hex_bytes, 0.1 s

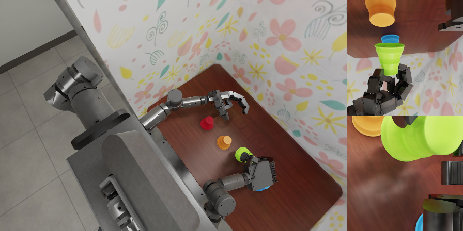R 361 817 66, -9 88 46, -91 -25 32, 38, tips -59 -67 136, -73 -122 139, -40 -121 127, -5 -90 64. L 285 761 278, 30 -1 -95, 85 45 27, 99, tips -59 60 142, -81 168 130, -61 198 127, -11 105 32. Camera 968, 0 94 34, 100 0 0

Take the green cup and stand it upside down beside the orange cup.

8327E88968FB91B7C5B5080080080080080080080080080080080080080080080080080080035D800800800800800800800800800800800800
